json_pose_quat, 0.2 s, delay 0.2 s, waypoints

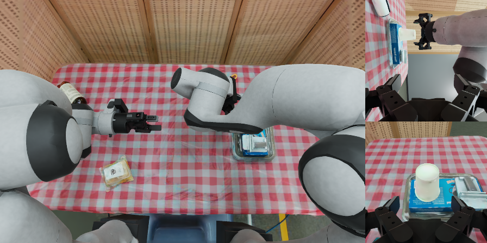R 511 -212 142, 3 -76 -64, -100 -3 -1, 85. L 411 102 191, 4 -100 1, 0 1 100, 85. Camera 150 -10 878, 37 3 -93, 6 -100 -1
{"right": {"position": [0.511, -0.212, 0.142], "rotation": [0.290, 0.651, -0.632, 0.306], "gripper": 0.085}, "left": {"position": [0.411, 0.102, 0.191], "rotation": [0.710, 0.703, 0.016, 0.013], "gripper": 0.085}}

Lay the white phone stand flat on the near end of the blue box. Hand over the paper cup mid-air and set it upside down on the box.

{"right": {"position": [0.488, -0.218, 0.180], "rotation": [0.265, 0.669, -0.636, 0.278]}, "left": {"position": [0.410, 0.102, 0.192], "rotation": [0.709, 0.705, 0.016, 0.016]}}
